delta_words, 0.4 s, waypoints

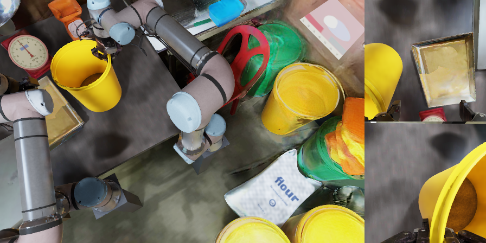R -330 895 663, -15 99 -7, -90 -17 -41, 12. L -602 804 445, -13 94 33, -88 4 -47, 87. Camera 2023, 0 93 38, 100 0 0

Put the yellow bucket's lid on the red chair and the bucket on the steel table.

R away 1 close 12 L right 49 up 4 away 114 tipnear 15 cw 5 tipright 17
